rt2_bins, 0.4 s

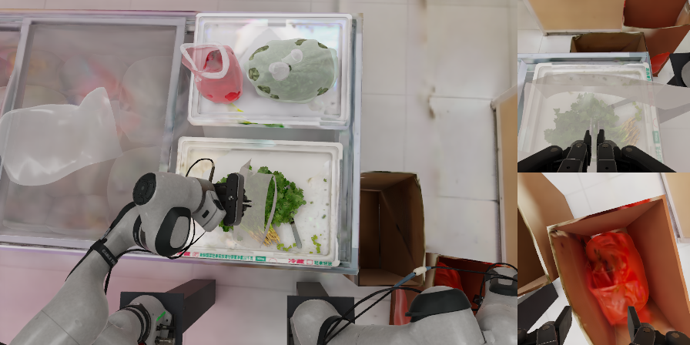R 65 -855 16, 0 1 -100, -40 -92 -1, 62. L 371 -89 338, -2 -53 -85, -100 6 -1, 9. Camera 288 -206 1403, 16 8 -98, 1 -100 -8

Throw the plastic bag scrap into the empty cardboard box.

0 128 128 128 128 128 128 76 118 30 124 105 129 134 255
